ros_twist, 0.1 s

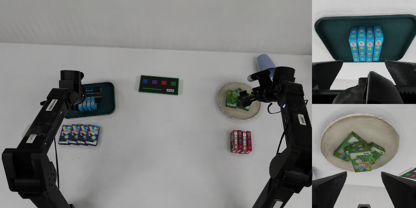R 505 -350 92, 46 27 -85, -41 91 6, 68. L 475 322 83, 53 5 -85, -12 99 -2, 88. Camera 18 18 883, 48 1 -88, 4 -100 1

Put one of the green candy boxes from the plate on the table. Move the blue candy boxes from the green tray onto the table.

right_twist: {linear: {x: 0.026, y: -0.004, z: -0.020}, angular: {x: -0.03, y: 0.15, z: 0.04}}
right_gripper: {position: 0.067}
left_twist: {linear: {x: 0.015, y: 0.000, z: -0.009}, angular: {x: -0.03, y: 0.17, z: 0.04}}
left_gripper: {position: 0.088}
